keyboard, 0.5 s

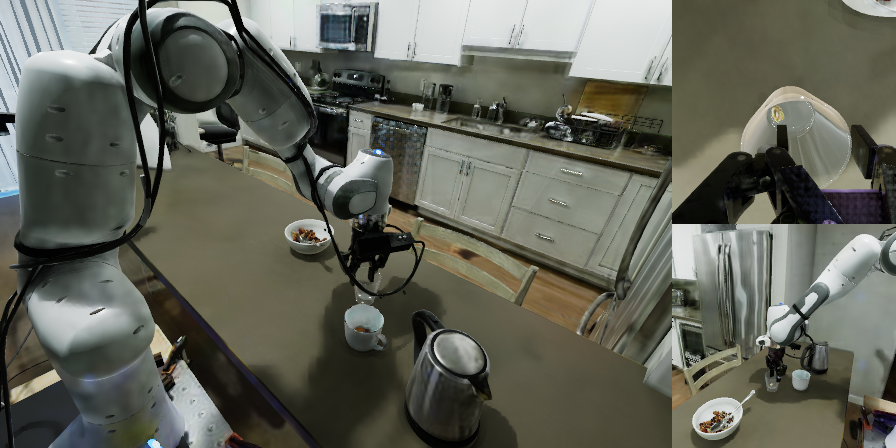R 88 563 697, -1 100 -1, -94 -1 -34, 49. Camera 641, 2 49 87, 100 -3 0

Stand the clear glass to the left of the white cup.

> d1 w1 x48
